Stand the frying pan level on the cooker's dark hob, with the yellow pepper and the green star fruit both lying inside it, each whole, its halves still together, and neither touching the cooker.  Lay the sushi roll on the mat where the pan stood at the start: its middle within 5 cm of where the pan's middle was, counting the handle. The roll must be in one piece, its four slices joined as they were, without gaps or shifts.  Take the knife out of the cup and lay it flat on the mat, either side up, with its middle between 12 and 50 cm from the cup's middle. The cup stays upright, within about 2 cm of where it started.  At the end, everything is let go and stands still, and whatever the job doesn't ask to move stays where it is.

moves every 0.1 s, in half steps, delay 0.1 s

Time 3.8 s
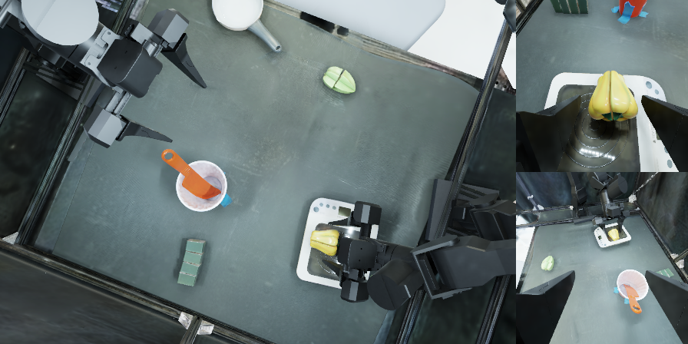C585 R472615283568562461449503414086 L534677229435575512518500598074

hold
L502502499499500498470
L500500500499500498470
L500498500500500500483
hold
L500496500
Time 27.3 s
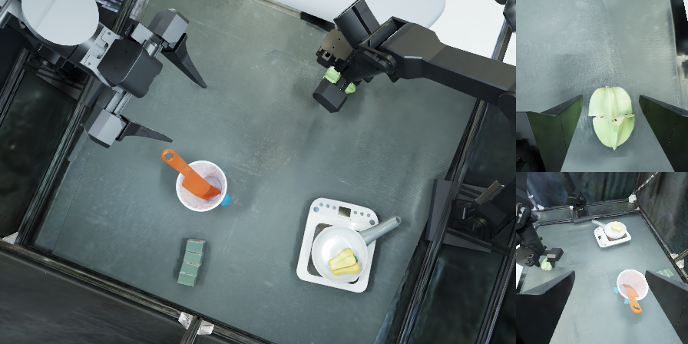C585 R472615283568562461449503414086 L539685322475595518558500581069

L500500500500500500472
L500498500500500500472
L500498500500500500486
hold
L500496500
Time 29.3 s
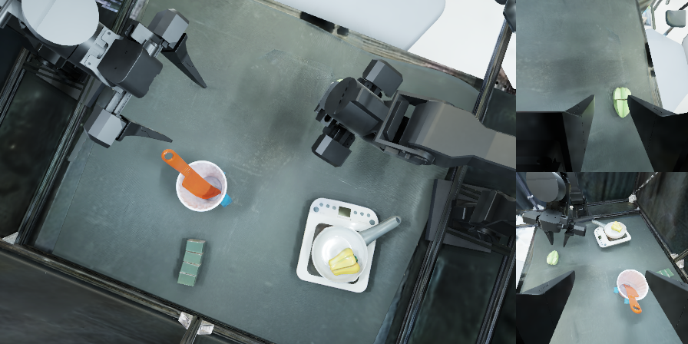C585 R472615283568562461449503414086 L535657297479586546554471579040

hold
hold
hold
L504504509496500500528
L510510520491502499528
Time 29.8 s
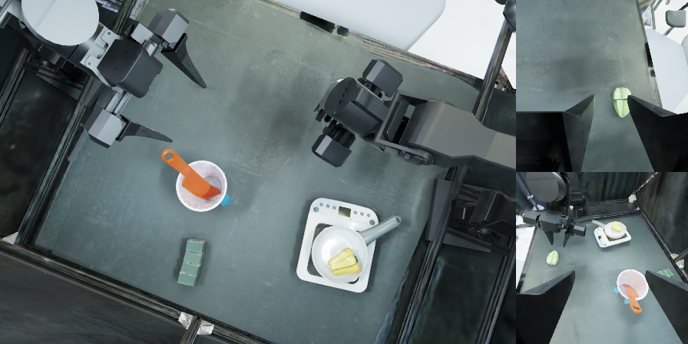C585 R472615283568562461449503414086 L535657297479586546554471579046

L515512527489504500516
L513512523489502500500
L513510523489502500500
L513512523489502498500
L513512523489504498500
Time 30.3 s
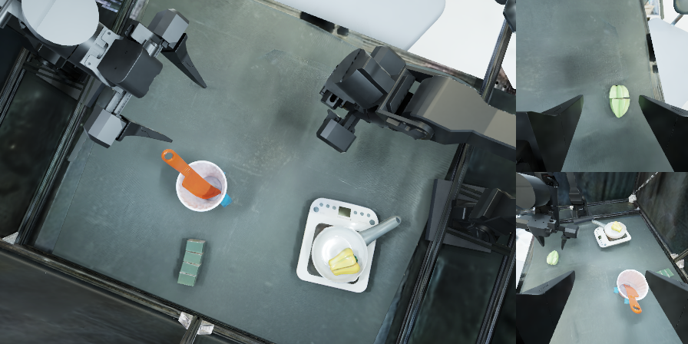C585 R472615283568562461449503414086 L538660303480590539556478580068

L508506516494502500500
L508510514494502500500
L508516516491500499500
L510518520489502500500
L512518519489502498500
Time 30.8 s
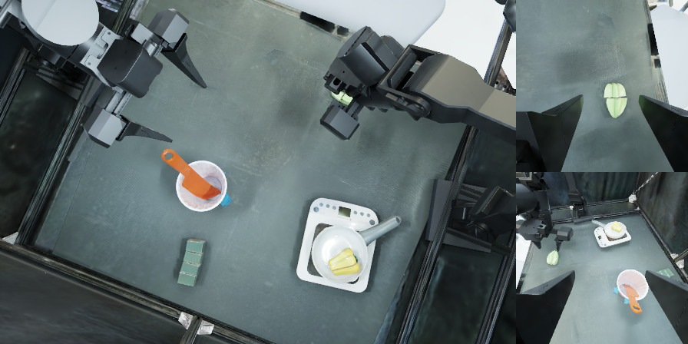C585 R472615283568562461449503414086 L541663307482593532557484580068

L510518520489504500500
L509518518489502500500
L508516516491502499500
L508514516491502499500
L505508509
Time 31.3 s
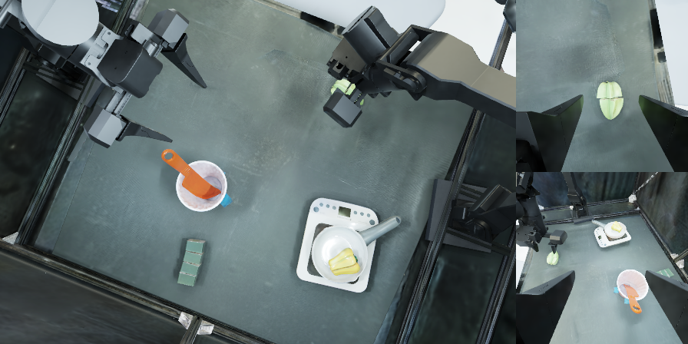C585 R472615283568562461449503414086 L543667312483596524559490580068

L501510504
L501516504496500500500
L502516506494502500500
L502514506
L501512504496502500500
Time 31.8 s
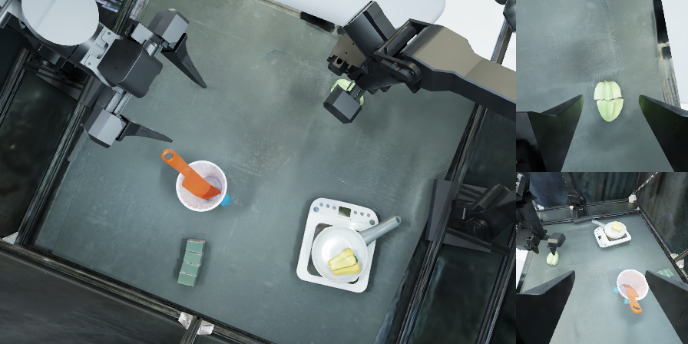C585 R472615283568562461449503414086 L544671313483597520560494580068

L503512503
L501510504496500500500
L501508502
L501510502496500500500
L503510501
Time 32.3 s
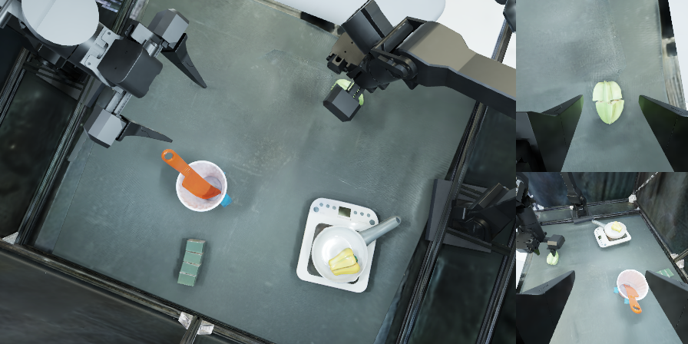C585 R472615283568562461449503414086 L544673314484597517561496579068

L501510502496502500500
L501508502
L500508504
L501508504497500499500
L501508502
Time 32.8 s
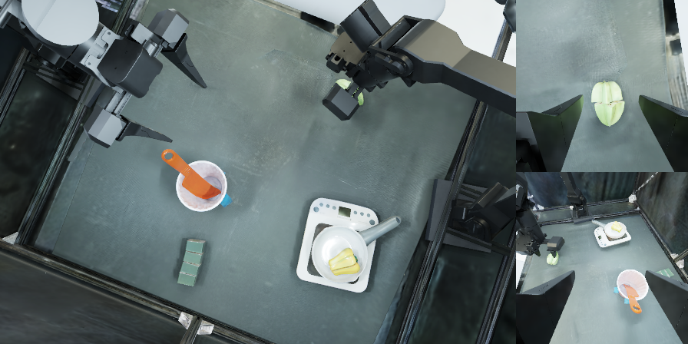C585 R472615283568562461449503414086 L545675315485598515561498579068

L501508502496502500500
L503510501
L501504502
hold
hold
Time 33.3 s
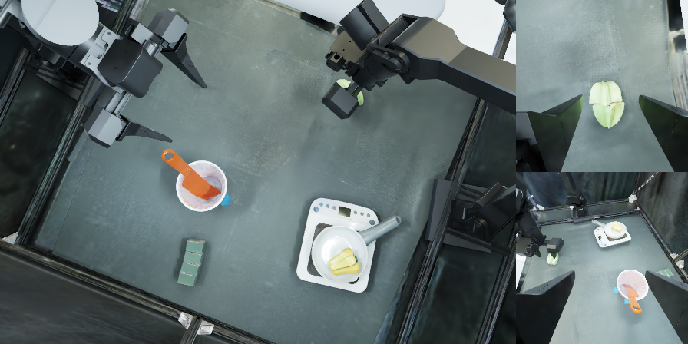C585 R472615283568562461449503414086 L545677315485598513562499579068

hold
L499504498
L497506499500496500500
L499510498
L497510497500496500500
L499508496
L499510498
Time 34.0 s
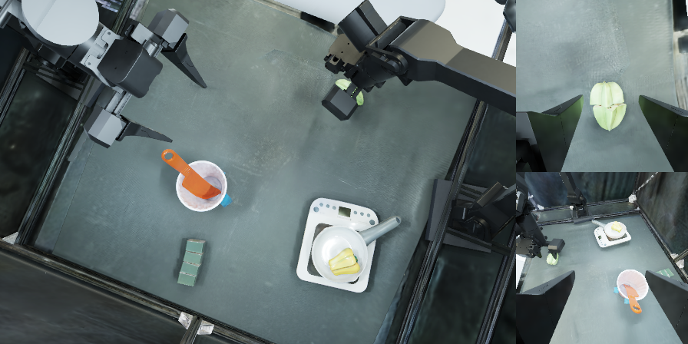C585 R472615283568562461449503414086 L545679315485598513560499580068

L500510500
L500508500
L500508500
L500510500
L500510500
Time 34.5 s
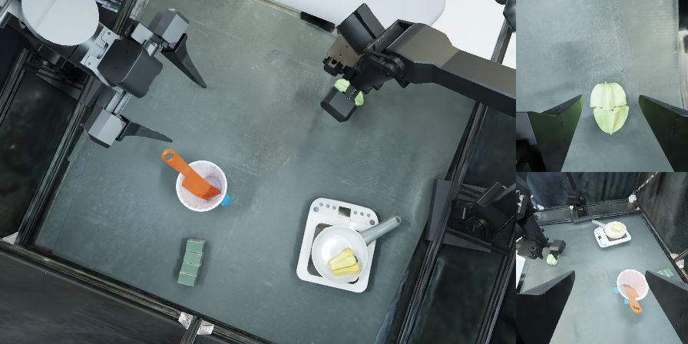C585 R472615283568562461449503414086 L545681314485598513560499580068

L499512498
L500510500
L501510502
L502510499
L502510499
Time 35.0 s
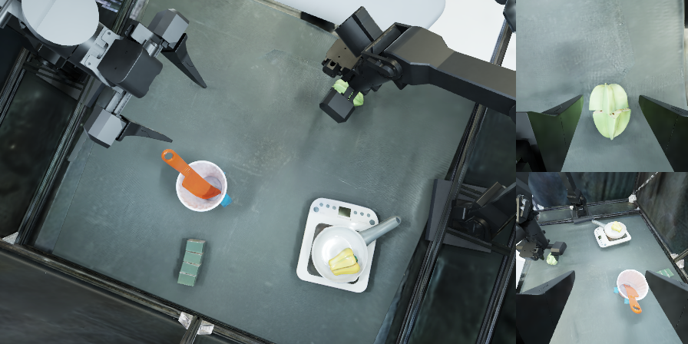C585 R472615283568562461449503414086 L545683314485598513560499580068

L500510500
L500512500
L500508500
L500504500
hold
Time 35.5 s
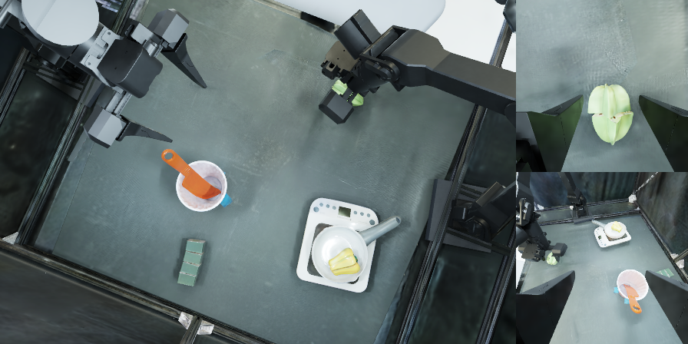C585 R472615283568562461449503414086 L545685314485598513560499580068

hold
hold
L499500498500498500471
L499500498500498500471
L500498500500500500485
hold
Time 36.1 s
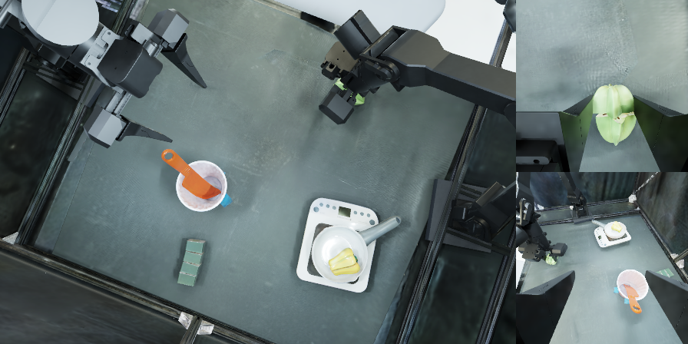C585 R472615283568562461449503414086 L545685314484598512559499581042

L500494500
L500492500
L498464501
L500440500
L489424466514496497500
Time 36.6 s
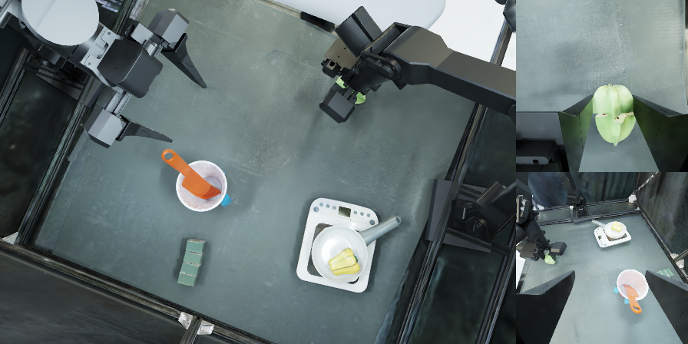C585 R472615283568562461449503414086 L544681315484598512559499581043

L483426429526492494500
L475428409532490494500
L478430410532492494500
L478428410534492493500
L479430407534492493500
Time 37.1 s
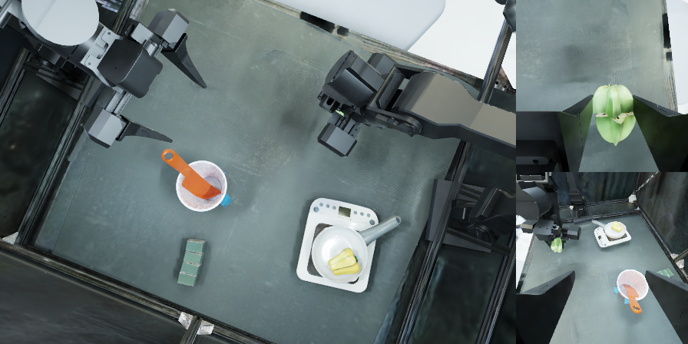C585 R472615283568562461449503414086 L539663297487593533553478582043

L490458446519496495500
L496484484506498498500
L501498504
hold
hold
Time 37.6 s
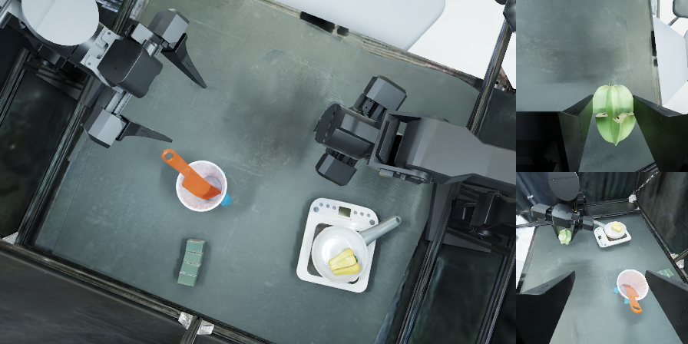C585 R472615283568562461449503414086 L538656288489589544549467581043

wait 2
L492504484498492501500
L475516441490472497500
L457530382480444493500
L450536333472420489500
L463538304469408486500
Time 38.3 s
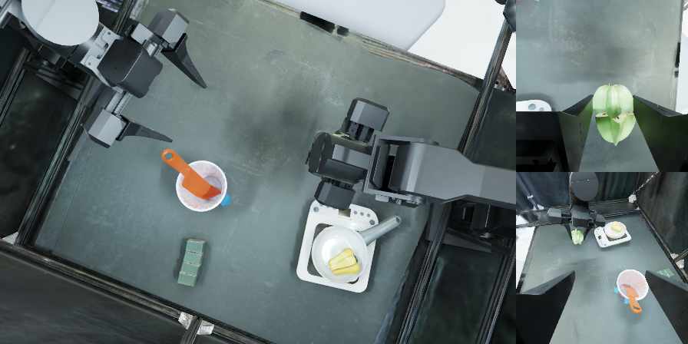C585 R472615283568562461449503414086 L532659272481593531526474593043

L487536295469406486500
L508530310472414487500
L522520346477430490500
L520512407485456495500
L510506464495482498500
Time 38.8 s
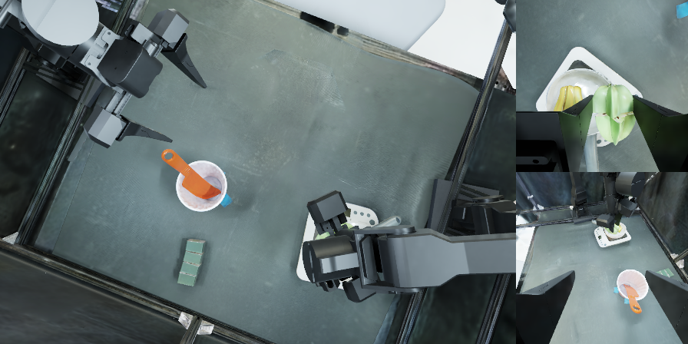C585 R472615283568562461449503414086 L532666229482598493457498590043

L503502492
hold
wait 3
L500504500
L499508503
L501510502
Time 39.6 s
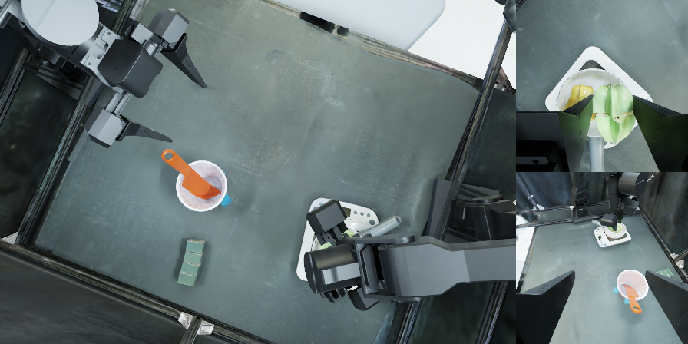C585 R472615283568562461449503414086 L533666226483598491453500588043

L500510500
L500510500
L500508500
L500510500
L500510500
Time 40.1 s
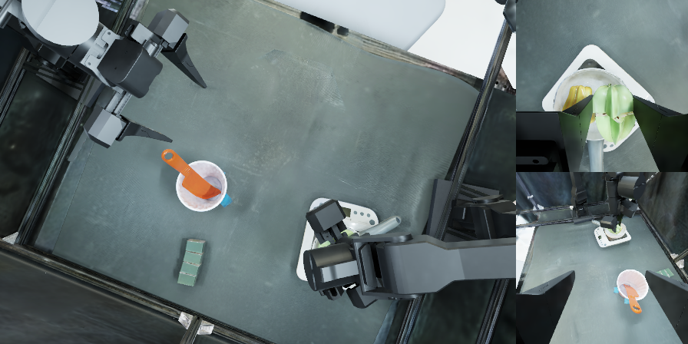C585 R472615283568562461449503414086 L533669226483598491453500588043

L500510500
L500510500500502500500
L500510500
L500510500
L500510500
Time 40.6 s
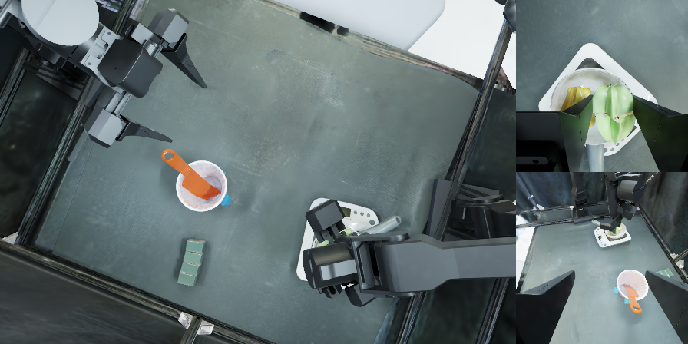C585 R472615283568562461449503414086 L533671226483598491454500589043

L500510500
L500510500
L501510502
L500506500
hold
